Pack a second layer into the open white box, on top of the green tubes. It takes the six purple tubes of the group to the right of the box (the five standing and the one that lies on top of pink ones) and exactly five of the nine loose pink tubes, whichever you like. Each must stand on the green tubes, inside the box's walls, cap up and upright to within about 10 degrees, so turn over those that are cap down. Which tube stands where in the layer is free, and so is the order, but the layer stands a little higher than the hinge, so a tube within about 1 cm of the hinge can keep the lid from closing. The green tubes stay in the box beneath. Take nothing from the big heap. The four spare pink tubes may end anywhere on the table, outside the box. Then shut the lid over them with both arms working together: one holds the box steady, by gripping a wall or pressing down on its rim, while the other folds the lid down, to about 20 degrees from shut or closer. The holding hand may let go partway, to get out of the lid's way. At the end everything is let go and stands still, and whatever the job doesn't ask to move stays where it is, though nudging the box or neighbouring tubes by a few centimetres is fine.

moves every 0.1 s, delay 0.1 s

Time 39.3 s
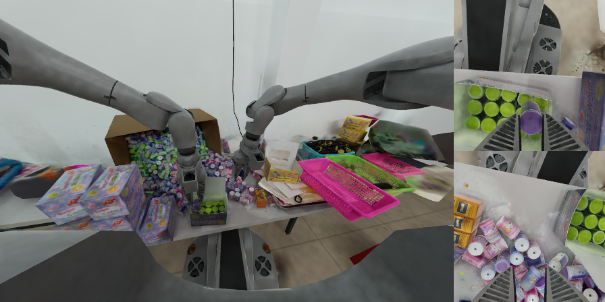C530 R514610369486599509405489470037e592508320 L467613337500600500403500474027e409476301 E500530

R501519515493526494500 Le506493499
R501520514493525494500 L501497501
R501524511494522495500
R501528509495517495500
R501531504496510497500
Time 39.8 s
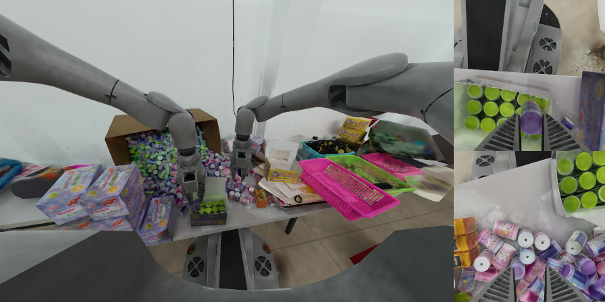C530 R514619377498600502401497513037e580513325 L467613337500600500404500474027e411475301 E500530

R500532500498506498500
R500526498e492506502
R500519499e493501501
R498507501
R499502500 Le504496500
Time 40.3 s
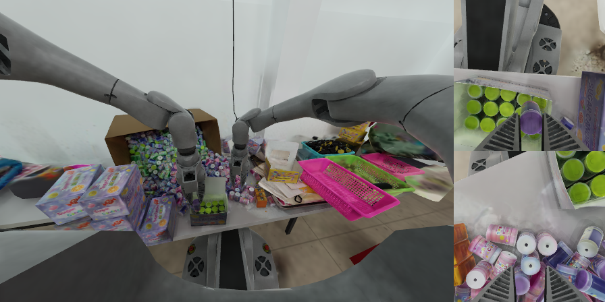C530 R514630377501600500402501521037e575518326 L467613337500600500404500474027e411474301 E500530

Le504496500
hold
hold
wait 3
R500503499 L499503501499500501500
R500505499499499501500 L498505502497501503500
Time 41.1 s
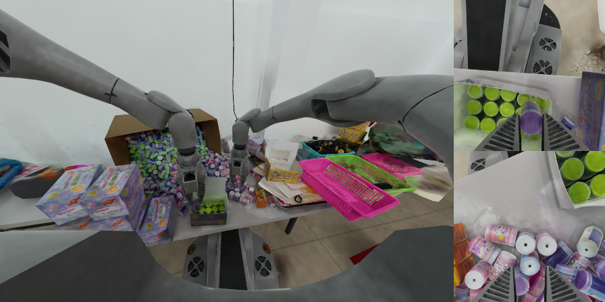C530 R514630377500600500402500521037e575518327 L467613337500600500404500474027e412473301 E500530

R500505499 L499505501497501503500
R501506499 L499506499
R501507500 L499507499
R501508500e497499501 L499507500
R502506500e497497501 L499505501
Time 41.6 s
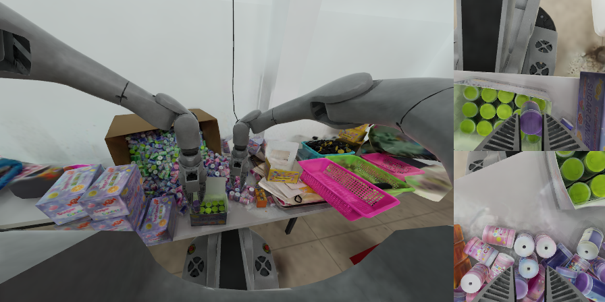C530 R514633377499600499402500521037e574519327 L467615337497600497403496474027e415474304 E500530

R499502500 L499506501e506500504
R499503501 L499507501e507500504
R500506500 L499506502
R500505499 L499504502
R501506499 L498505502
